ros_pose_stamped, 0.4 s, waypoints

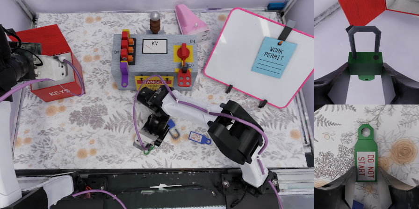R 171 35 20, -56 31 -77, 50 87 -1, 33. L 352 402 336, 64 17 -75, -77 10 -63, 42. Camera 22 27 893, 31 -1 -95, -3 -100 0
right_pose: {position: {x: 0.1707, y: 0.0349, z: 0.0198}, orientation: {x: -0.245, y: -0.908, z: -0.083, w: 0.329}}
right_gripper: {position: 0.0329}
left_pose: {position: {x: 0.3523, y: 0.4018, z: 0.3360}, orientation: {x: -0.647, y: 0.675, z: -0.173, w: 0.309}}
left_gripper: {position: 0.0416}

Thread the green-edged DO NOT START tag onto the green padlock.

right_pose: {position: {x: 0.1747, y: 0.0342, z: 0.0695}, orientation: {x: -0.247, y: -0.908, z: -0.092, w: 0.325}}
right_gripper: {position: 0.0226}
left_pose: {position: {x: 0.4107, y: 0.3723, z: 0.3375}, orientation: {x: -0.659, y: 0.604, z: -0.231, w: 0.384}}
left_gripper: {position: 0.0303}
